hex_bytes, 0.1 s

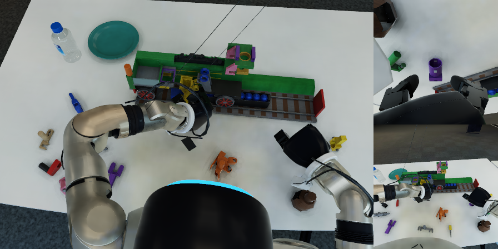R 284 638 249, 29 88 38, -78 0 62, 55, tips -18 46 134, -20 111 132, -51 38 63. L -7 639 392, -24 35 91, 65 75 -12, 11, tips 2 71 123, 4 90 130, 43 37 57. Camera 699, 0 90 44, 100 0 0

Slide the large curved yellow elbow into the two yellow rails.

80080080080080080072E8008008008008008008008008008027F480C8048057F9FFF800800800800800800800800800
